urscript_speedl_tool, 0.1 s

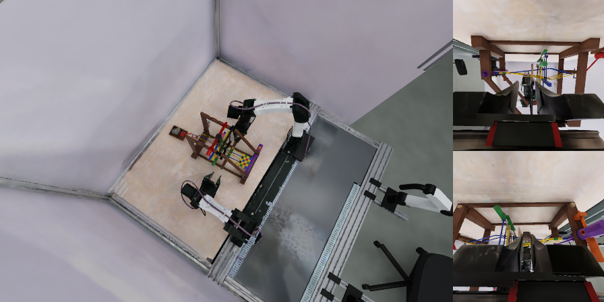R 69 1179 418, -11 95 -29, 88 -4 -47, 16. L -51 1173 198, 33 71 62, -88 0 47, 36. Camera 1298, 1 96 28, 100 -1 0

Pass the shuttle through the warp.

speedl(in_tool([-0.020, -0.002, 0.005, 0.00, 0.00, 0.00]), a=5) # right
rq_move(255) # right
speedl(in_tool([0.000, 0.000, 0.000, 0.00, 0.00, 0.00]), a=5) # left
rq_move(153) # left
